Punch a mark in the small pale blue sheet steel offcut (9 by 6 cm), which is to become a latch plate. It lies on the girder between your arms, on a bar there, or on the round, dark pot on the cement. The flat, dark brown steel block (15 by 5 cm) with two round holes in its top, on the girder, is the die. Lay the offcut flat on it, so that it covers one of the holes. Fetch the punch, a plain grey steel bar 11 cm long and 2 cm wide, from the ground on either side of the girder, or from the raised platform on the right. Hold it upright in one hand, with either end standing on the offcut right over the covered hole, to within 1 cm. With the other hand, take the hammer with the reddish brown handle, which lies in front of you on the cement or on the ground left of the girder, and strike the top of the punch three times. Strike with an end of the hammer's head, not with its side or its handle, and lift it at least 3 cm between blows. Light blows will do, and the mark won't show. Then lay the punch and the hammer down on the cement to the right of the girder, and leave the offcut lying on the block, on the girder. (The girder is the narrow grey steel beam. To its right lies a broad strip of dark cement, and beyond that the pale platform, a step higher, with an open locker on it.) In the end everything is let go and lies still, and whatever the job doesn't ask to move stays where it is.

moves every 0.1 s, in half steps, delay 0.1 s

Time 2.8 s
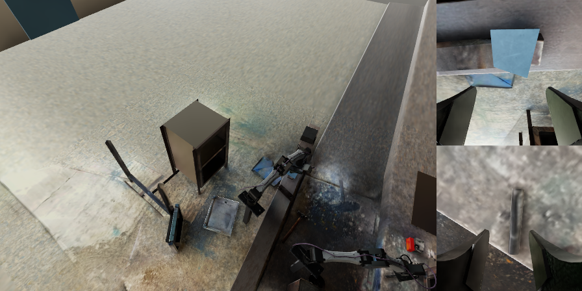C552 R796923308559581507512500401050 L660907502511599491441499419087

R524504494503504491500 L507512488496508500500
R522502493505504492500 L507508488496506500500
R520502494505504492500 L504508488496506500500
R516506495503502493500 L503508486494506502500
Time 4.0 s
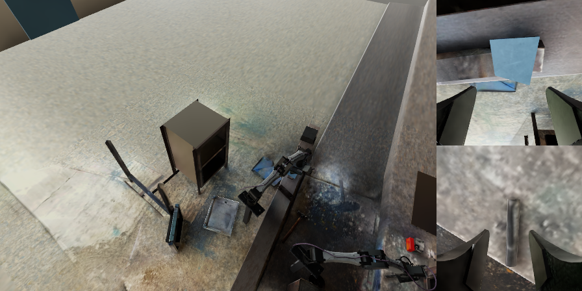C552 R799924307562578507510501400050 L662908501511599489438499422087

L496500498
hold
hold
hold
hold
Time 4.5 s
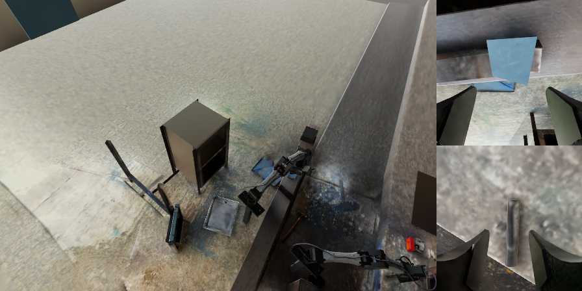C552 R799924307563578507510501400050 L661909501511599489438498422087

L501496502
L501494502
L501494502
L501494502
L501494502
L501494502
L501494502
R496508498 L503506501
R492518495500504500500 L506518501502500496500
R488530493 L510532501
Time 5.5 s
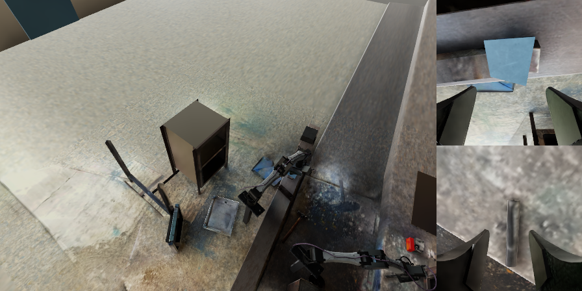C552 R799924307563578507510501400050 L660910500509599488438496422087

R486542493498506501500 L518536505506500491500
R481550493499506503500 L530530514510500486500
R483552492499506503500 L530530514510500486500
R483552492499506503500 L531518515510500486500
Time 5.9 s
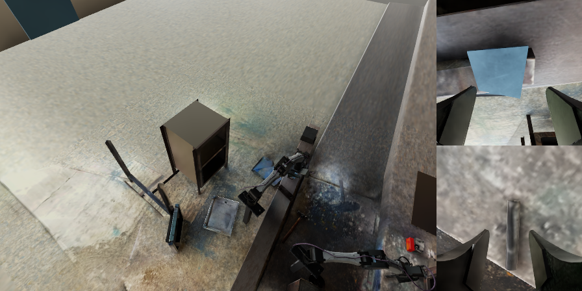C552 R800926307564576507509501400050 L659918499508599487438494422087

R480554491499506506500 L530514517509500487500
R477552491500506507500 L526506514508500490500
R477548491498506508500 L522504512506500491500
R480540491500506507500 L518504510506500494500
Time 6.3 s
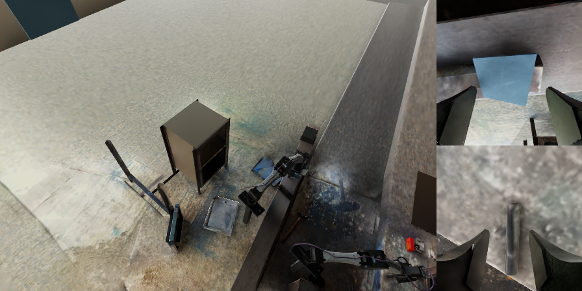C552 R799928307565576507509501400050 L660919499511599489437498422087

R480536491499504506500 L517504508504500495500
R482534490499504506500 L514504507504500495500
R482534490499504506500 L514504507504500495500
R483530492499504506500 L514502507504500495500
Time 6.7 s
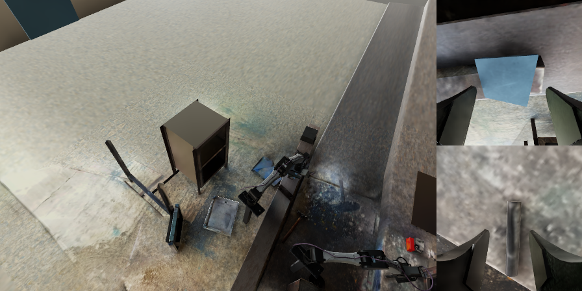C552 R799930307564576507509501400050 L661919500511599489437499422087

R486524493499504506500 L512502507
R490514492 L508502505
R497504495 L505502504
L501504502
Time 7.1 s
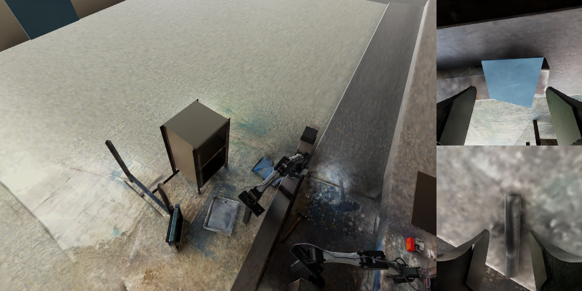C552 R797933306563578506507501400050 L662919500513599491437501422087

L498506501
L497506499
L497506499
L497506499
L497506499
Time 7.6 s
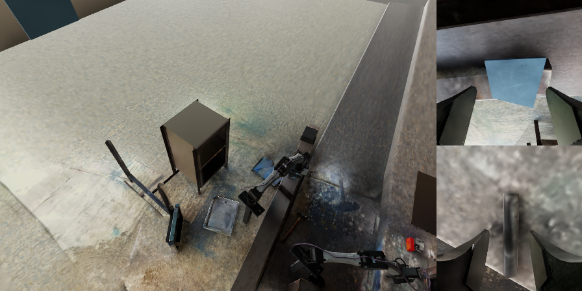C552 R797933306563578505507501400050 L663919501514599491437501422087

L497504499
hold
hold
hold
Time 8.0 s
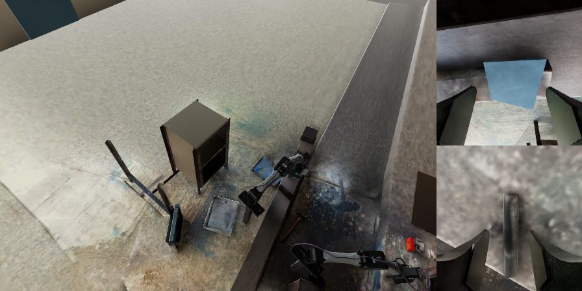C552 R797933306563578505507501400050 L663919501513599491437501422087

hold
L497506499498500501484
L497512499498500501484
L496516498498500501490
L496516498
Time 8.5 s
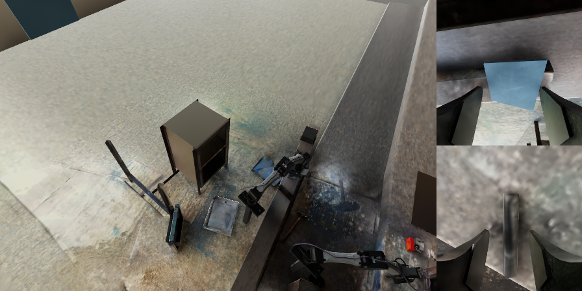C552 R797933306563578505507501400050 L663920501513599491437501422071

L496516498
L496516498
L496516498
L496516498
L496516498
L496516498
L496516498
L496516498
R500498500500500500460 L495516496498498501479
R500498500500500500460 L495516496498498501479
R500498500500500500465 L496514498498500501487
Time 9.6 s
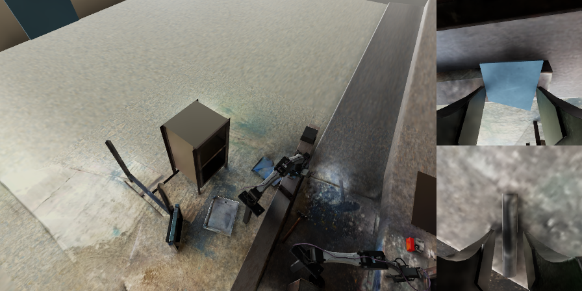C552 R797933305563578504506500400027 L663920501513599490437501422063

R499498503501498502482 L496514498498500501489
R499498503500498500482 L496514498498500501489
R499498503502498499482 L496514498498500501489
L496514498
L496514498
L496514498
L496514498
L496514498
L496514498
L496514498
L498514497
R499484503 L496496498
R499470503 L496478498
R478450510509506513490 L495454496
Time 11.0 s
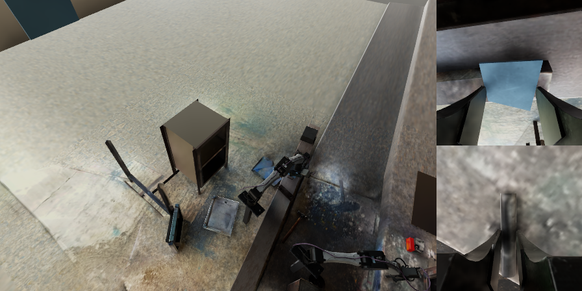C552 R797933305563578504506500400019 L663920501513599490437501422062

R458428515515512526490 L495430496
R444398550524520534490 L498406497504502495490
R444370584530526535490 L501382497506504491490
R444366612530528535490 L501376494510506489490
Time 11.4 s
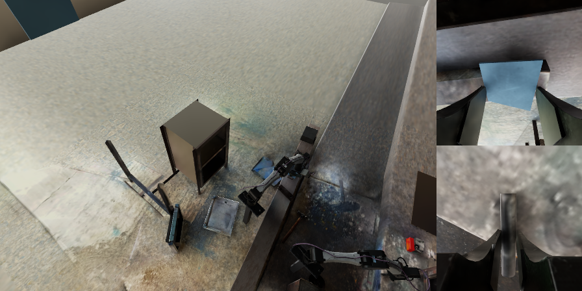C552 R786930308548588506496509401019 L661919499511599489437498422062

R440372643530526535490 L508372495512508485490
R431390659531526537490 L507386486512510485490
R420406659531526540490 L509402480513510487490
R411416653531528544490 L504418469510512489490
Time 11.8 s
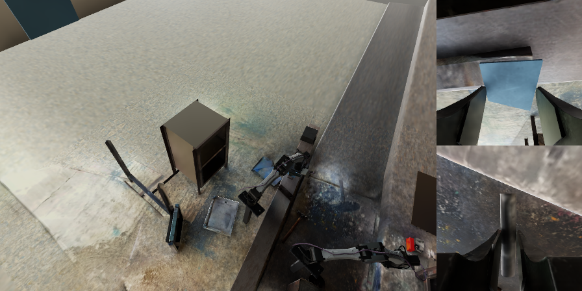C552 R776920331530594514482520404019 L658912496512599490436500423062

R404420646532530546490 L503422465510512489490
R399422646531530549490 L500424460510512489490
R397418650533530550490 L499424458510512489490
R396416656531528551490 L501424457510512489490
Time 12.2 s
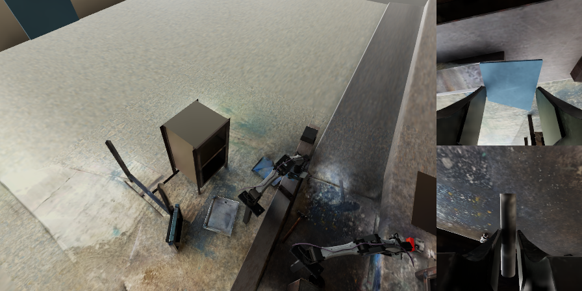C552 R763915352511597523465525410019 L654912487509599488433497426062

R394416657532528553490 L498428456509512487490
R391414656530528554490 L495432456509510487490
R393412655530528557490 L492436455509510487490
R390410654529528560490 L495436456509510487490
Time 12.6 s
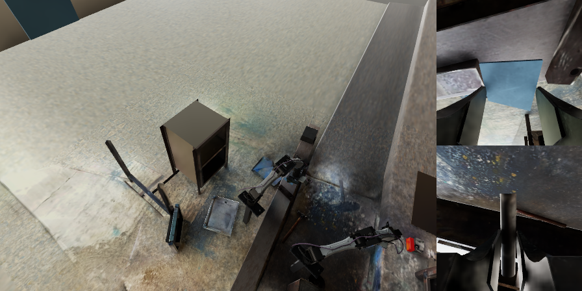C552 R748911375491594534449525418019 L649911477508599486429496430062

R389408653529528563490 L497438454510510486490
R389408653527528564490 L496440453509510485490
R389412653523526566490 L490442452507510486490
R393416643522524564490 L491444456507508486490
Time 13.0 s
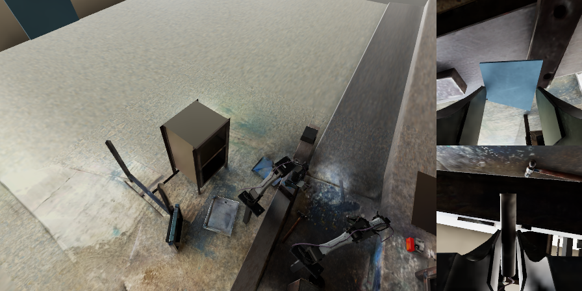C552 R734905398473585545435519426019 L644911467507599486425496434062

R396422634521520565490 L491446456506508487490
R410432611516516558490 L495448463506506487490
R423442590513514553490 L498450468507506488490
R442454566511512543490 L505450478506502487490
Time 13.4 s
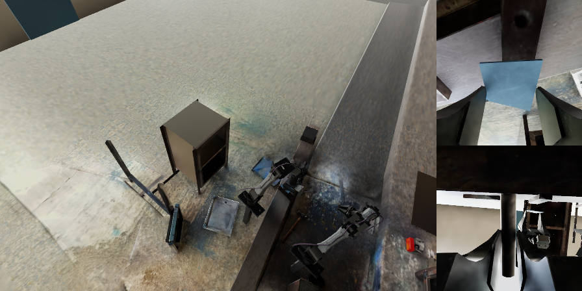C552 R721898416459574553428509431019 L640911460506599486422496438062

R457466547508510535490 L507450486505502490490
R471474528506506527490 L511450495505500490490
R478480517504504524490 L513450501505498490490
R480484513503502519490 L511450502505498490490
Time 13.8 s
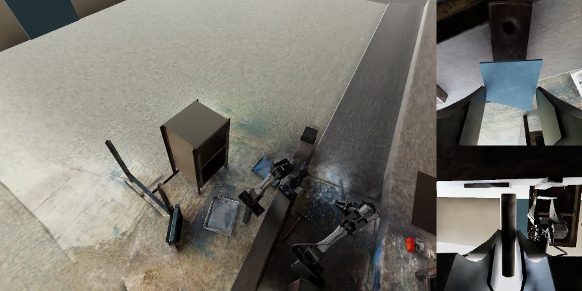C552 R718895420455570556426506433019 L639911458506599486421496439062

R480484510503502519490 L511450502505498490490
R479484511503502519490 L511450502505498490490
R479484511505502518490 L511450502505498490490
R481486507503500515490 L511456502503500491490
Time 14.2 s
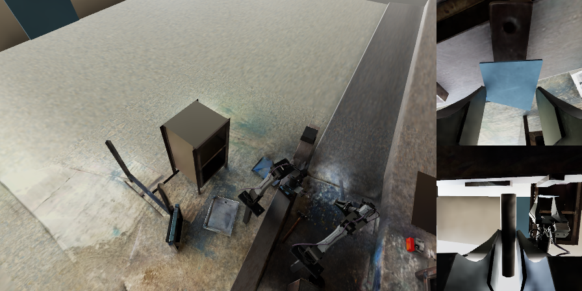C552 R717895421454568557425504434019 L640908458509599487421499438062

R484490505500500512490 L507468500503500493490
R489492502500500507490 L498486497
R494496499 L492496495
L492500495
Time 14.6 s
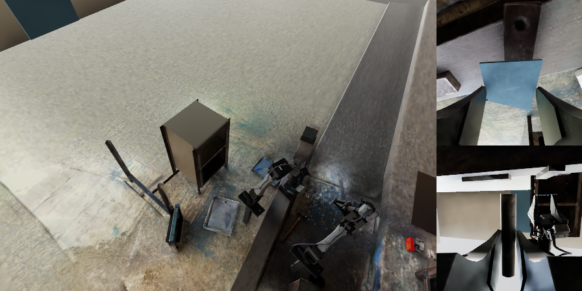C552 R715893422450565557425501434019 L641904458513599489422503438062

L494500499
hold
hold
hold
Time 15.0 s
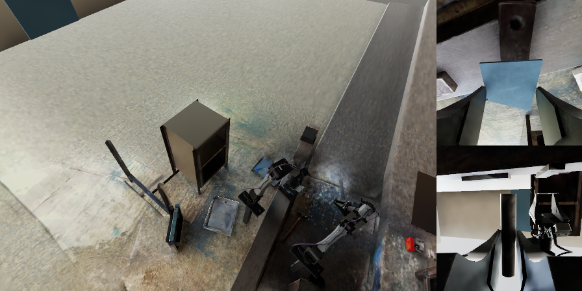C552 R715893422450565557425500434019 L641905458511599488422502438062

hold
L507508493
L514518484
L524534470
L529550464
L530566466
L525580469
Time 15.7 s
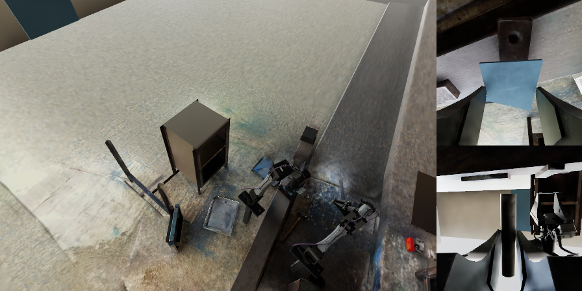C552 R715893422450565557425500434019 L644907452512598488420503440062

L519580481
L517572489
L515560497
L510552501
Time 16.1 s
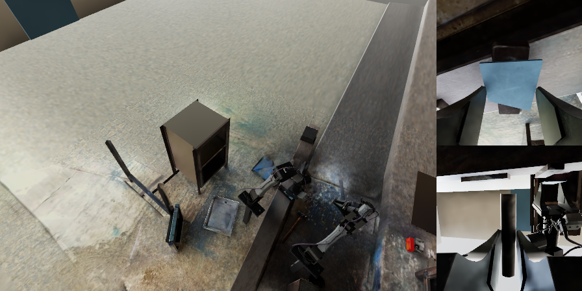C552 R715893422450565557425499434019 L646914449511599487421501439062

L507544503
L504536502
L501534502
L499532503
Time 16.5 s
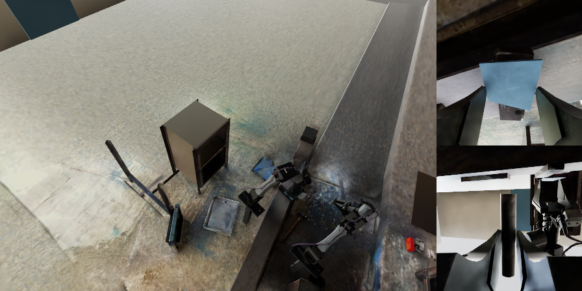C552 R715893422450565557425499434019 L647916449513598488421502438062

L499532503
L497532502
L497526502
L499514503
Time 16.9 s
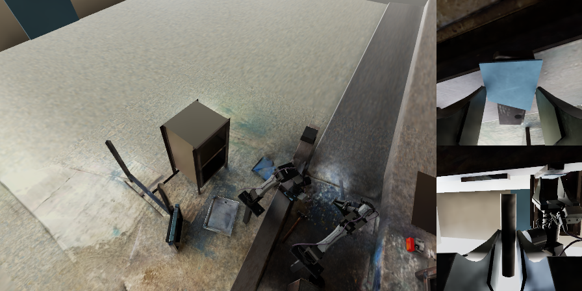C552 R715894422450565557425499434019 L647919448512598487421501438062

L502504503
L502500503
hold
hold
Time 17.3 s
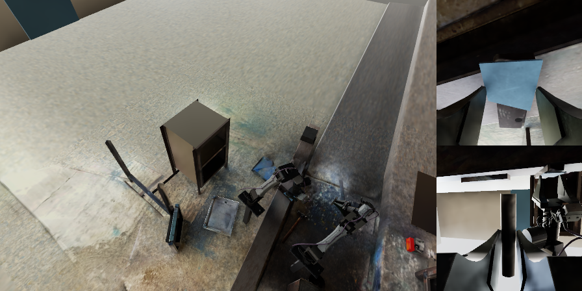C552 R715894422450565557425500434019 L647920449512599488421502438062

hold
hold
L498500501499502503526
L497500499499502503526
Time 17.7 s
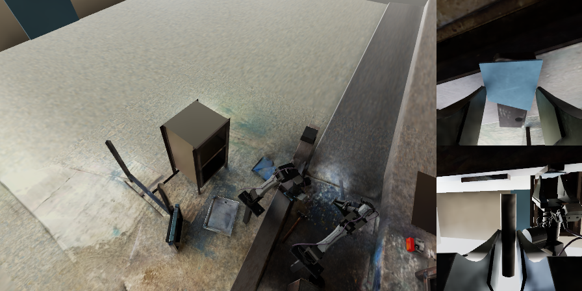C552 R715894422450565557425500434019 L647920449512599488422502438067

L499500498499502503519
L500500500
hold
hold
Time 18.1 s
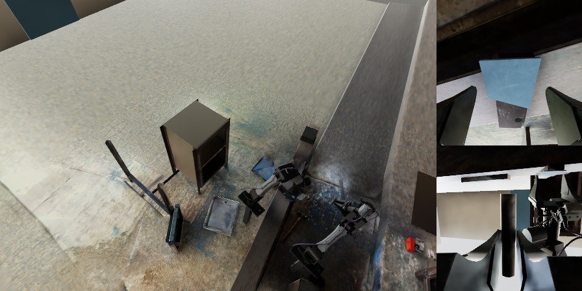C552 R715894422450565557425500434019 L647920449511599488421502438087

L503482501
L503468501
L486440497499494506500
L474412493498488511500
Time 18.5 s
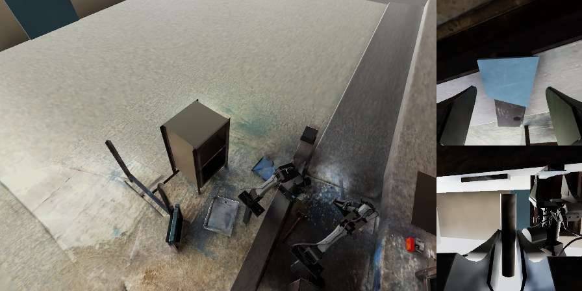C552 R715894422450565557425500434019 L646920448509599488421499438087

L505384490500466500500
L542370487504444488500
L563408471505432485500
L561454458501424487500
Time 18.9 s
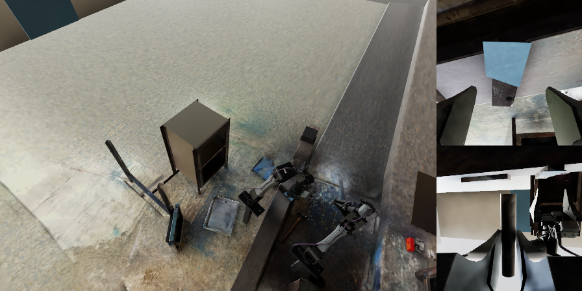C552 R715894422450565557425500434019 L648907447510599489431499428087

L552500447498422494500
L552526445497418495500
L561550446496416493500
L565560446495416492500
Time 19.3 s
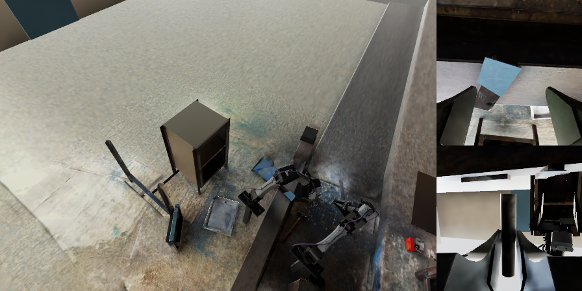C552 R715894422450565557425500434019 L655908436512599493463498407087

L568564447495416489500
L571566447496416486500
L567570449497416485500
L564574452497416485500
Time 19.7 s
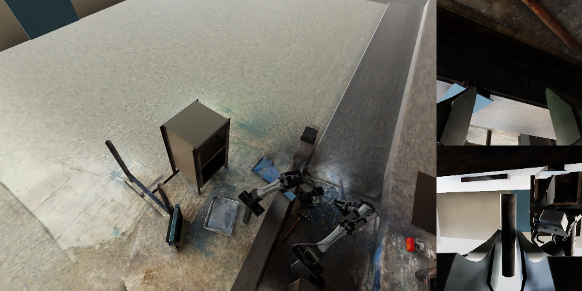C552 R715894422450565557425500434019 L661920427512599497499497400087

L558580458497416485500
L555584464497416485500
L550592470497416485500
L548596474497418485500
